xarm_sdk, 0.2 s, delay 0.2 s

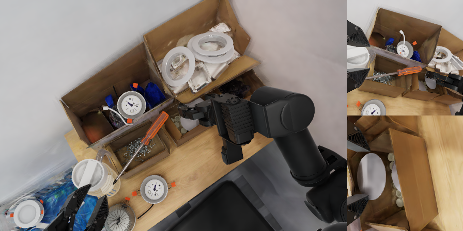R 414 -185 103, 56 -8 -83, 25 96 8, 75. L 340 157 243, 54 -59 -60, -83 -23 -51, 39. Camera 236 30 816, 24 -20 -95, -60 -80 1
right.set_servo_cartesian([414.3, -185.4, 103.0, 174.4, 34.0, 162.3])
right.set_gripper_position(592)
left.set_servo_cartesian([339.6, 157.2, 242.7, -139.8, -37.6, -101.8])
left.set_gripper_position(308)

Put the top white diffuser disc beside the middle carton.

right.set_servo_cartesian([387.1, -179.0, 102.2, 175.4, 34.1, 161.7])
right.set_gripper_position(567)
left.set_servo_cartesian([339.7, 157.2, 242.9, -139.8, -37.6, -101.8])
left.set_gripper_position(315)
